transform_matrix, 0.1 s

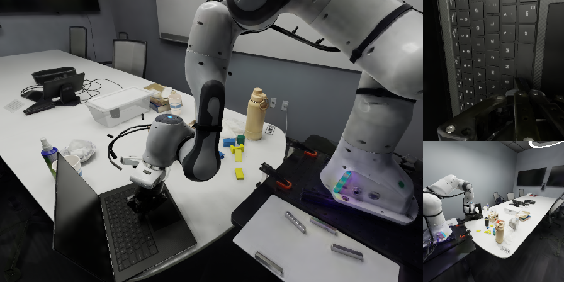R 455 401 27, 12 35 -93, -31 -87 -37, 0. Camera 3 593 605, 54 -64 -54, -76 -66 1
matrix: 0.943 -0.313 0.117 0.455 -0.334 -0.874 0.352 0.401 -0.008 -0.371 -0.929 0.027; gripper: 0.000

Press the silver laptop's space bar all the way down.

matrix: 0.943 -0.314 0.114 0.454 -0.334 -0.875 0.350 0.398 -0.010 -0.368 -0.930 0.066
